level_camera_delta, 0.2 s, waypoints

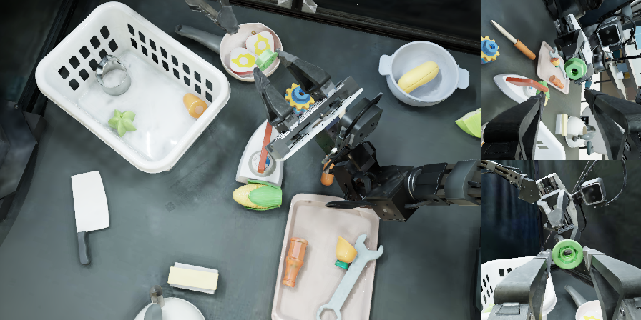R 42 512 298, -63 -36 69, 73 3 68, 32. L -12 502 353, 69 39 -61, 3 -86 -52, 43. Camera 719, 0 95 31, 100 0 0

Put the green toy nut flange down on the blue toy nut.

R508491517517512506488 L524485511481503493499
